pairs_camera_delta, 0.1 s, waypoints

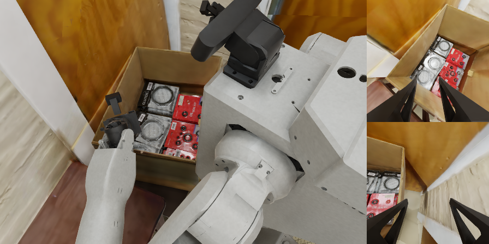R 87 -393 1121, -63 -7 77, 27 -95 13, 89. L -195 -1 932, -12 -18 98, 96 -29 6, 47. Camera 979, 0 -51 -86

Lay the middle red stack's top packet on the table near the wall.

R: position x=-1 y=-1 z=+0 rotation rx=+0.4 ry=-0.3 rz=-0.4 | L: position x=+46 y=-44 z=+19 rotation rx=-4.5 ry=+4.6 rz=+13.6 grip=+1
